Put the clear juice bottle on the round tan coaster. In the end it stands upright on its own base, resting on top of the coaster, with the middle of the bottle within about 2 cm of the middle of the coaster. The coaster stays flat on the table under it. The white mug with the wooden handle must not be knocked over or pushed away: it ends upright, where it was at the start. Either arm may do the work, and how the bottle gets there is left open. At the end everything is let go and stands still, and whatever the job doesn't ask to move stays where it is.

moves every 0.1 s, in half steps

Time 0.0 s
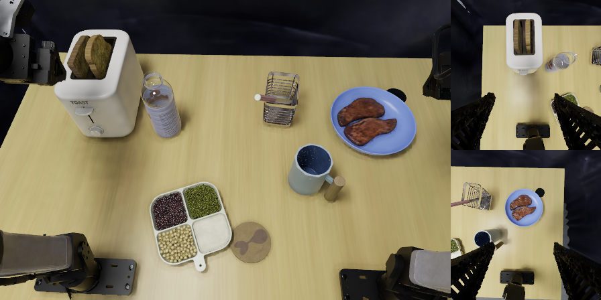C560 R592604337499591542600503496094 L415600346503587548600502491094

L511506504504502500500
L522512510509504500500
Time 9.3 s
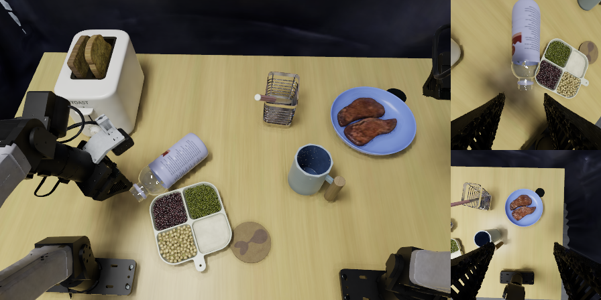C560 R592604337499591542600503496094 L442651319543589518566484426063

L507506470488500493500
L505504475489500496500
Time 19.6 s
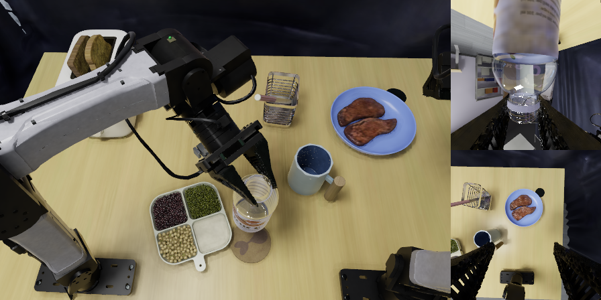C560 R592604337499591542600503496094 L511612291557548434578494563038

L500510488488500509490
L500510488488500509490
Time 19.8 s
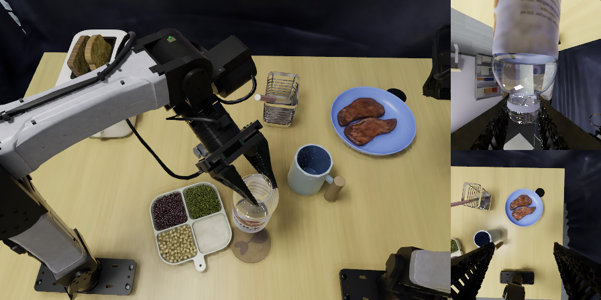C560 R592604337499591542600503496094 L511611291557548434577495563038

L498510487488500509490
L499510490489500508490
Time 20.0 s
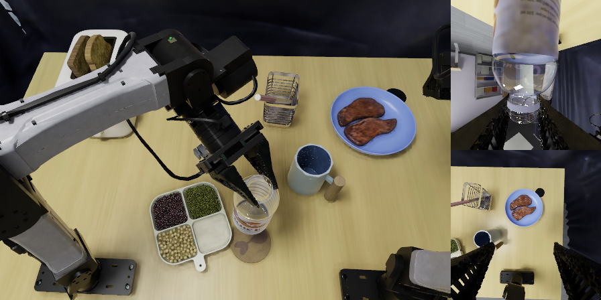C560 R592604337499591542600503496094 L511611291557548433577496563038

L499512493492500507490
L498512495493500508490
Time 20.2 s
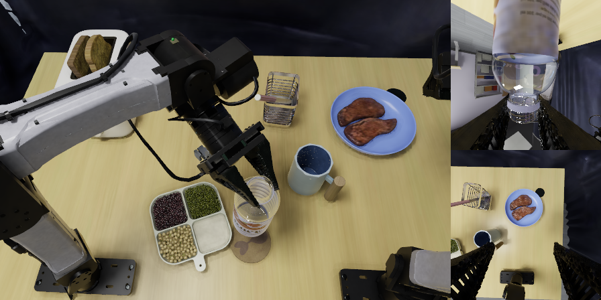C560 R592604337499591542600503496094 L512611290557547432577498563038

L496512495494500506490
L496508495
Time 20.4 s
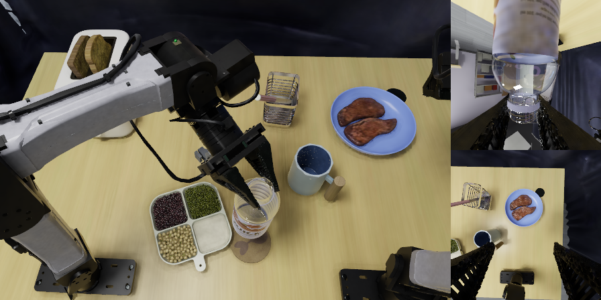C560 R592604337499591542600503496094 L512612290556547432577499563038

L495506497
hold
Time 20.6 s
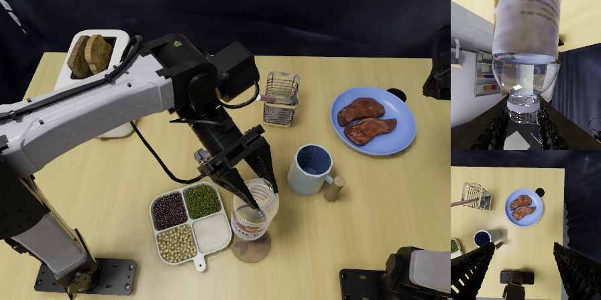C560 R592604337499591542600503496094 L512613290556547431577500563038

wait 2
L502506492
L506512485
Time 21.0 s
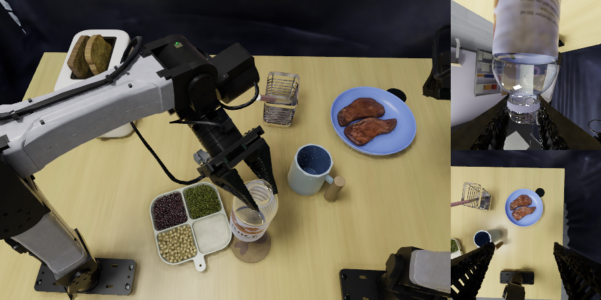C560 R592604337499591542600503496094 L511614289555547431577503563038

L510532482
L515546485505500496490
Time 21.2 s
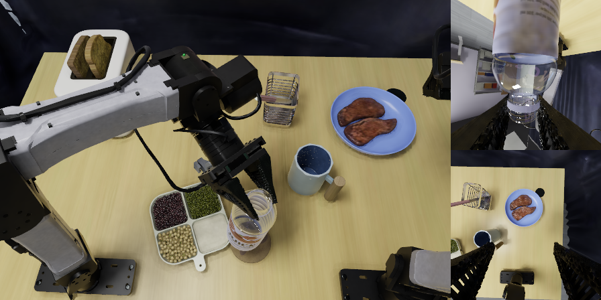C560 R592604337499591542600503496094 L511618287553547429578507563038

L513548493508500490490
L513542501512500486490
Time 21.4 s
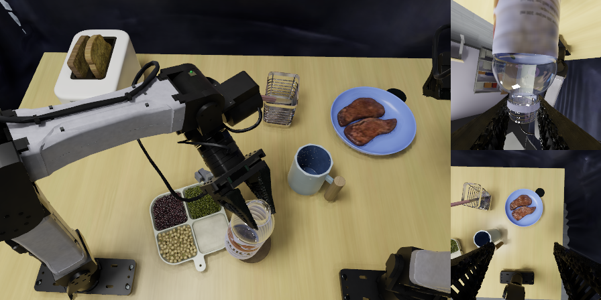C560 R592604337499591542600503496094 L511625285552547428578510562038

L514528508513498484490
L513520509513498484490
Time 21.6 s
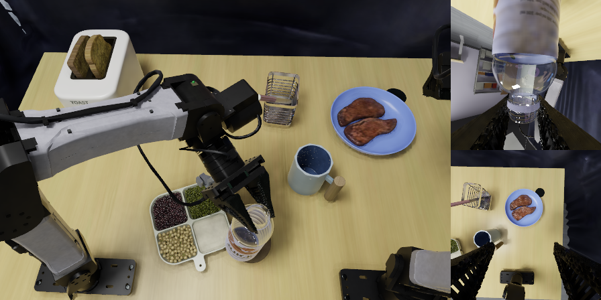C560 R592604337499591542600503496094 L512628285553546428578509563038

L511510508513498484490
L509516509515500490490
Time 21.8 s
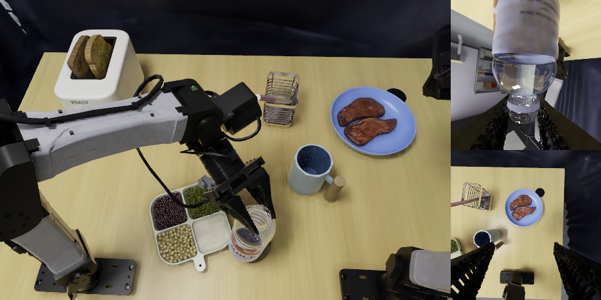C560 R592604337499591542600503496094 L512629285554545428578507563038

L507506508514500492490
L506500510513500493490
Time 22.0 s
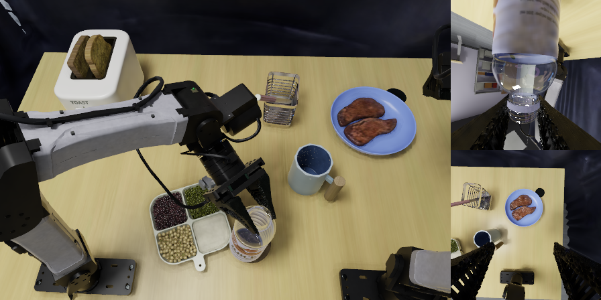C560 R592604337499591542600503496094 L512630285554545428578507563038

L505500507513500493490
L505500507513500493490
